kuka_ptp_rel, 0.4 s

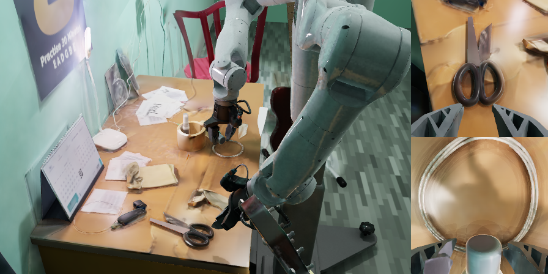R joints -25 -53 -22 -112 -18 41 59, 259 -100 23, 6 -6 -100, 73 68 0, 49. L joints 77 16 -4 -121 -65 -18 10, 212 353 84, 57 -24 -79, -39 -92 0, 26. Camera 132 1123 831, 12 -83 -55, -99 -14 0

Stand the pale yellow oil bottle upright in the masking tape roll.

R: PTP_REL {A1 -0.12, A2 0.00, A3 0.16, A4 0.05, A5 0.01, A6 0.26, A7 0.01}
R: GRIP(15.0)
L: GRIP(25.8)
